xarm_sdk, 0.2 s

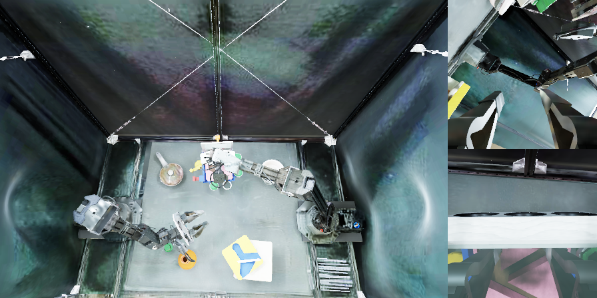R 271 4 143, 35 2 -94, 7 -100 0, 54. L -18 55 176, 41 -91 8, 58 33 75, 45. Camera -188 -37 1241, 41 1 -91, 1 -100 -1
right.set_servo_cartesian([271.2, 4.2, 142.5, 179.9, -20.4, 4.1])
right.set_gripper_position(777)
left.set_servo_cartesian([-17.7, 55.1, 175.7, 83.6, 41.3, 20.1])
left.set_gripper_position(652)

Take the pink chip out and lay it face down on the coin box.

right.set_servo_cartesian([270.0, 10.9, 141.7, 179.9, -20.6, 4.0])
right.set_gripper_position(528)
left.set_gripper_position(665)
